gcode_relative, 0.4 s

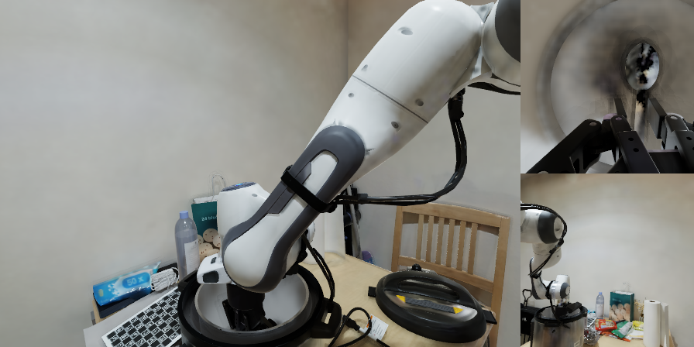R 600 233 94, -1 -1 -100, -98 -18 1, 28. Camera 201 468 535, 81 -57 -16, -58 -81 -5

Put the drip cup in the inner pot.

G91 G1 X0.9 Y0.1 Z75.0 A1.6 B0.8 C1.0 S27.5
